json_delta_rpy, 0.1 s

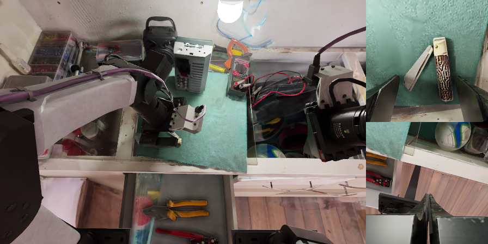R 200 -260 173, 32 9 -94, 27 -96 -1, 0. L 292 53 22, -10 -39 -92, -98 19 2, 83. Camera 77 -7 568, 41 1 -91, 1 -100 0

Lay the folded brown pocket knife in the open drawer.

{}
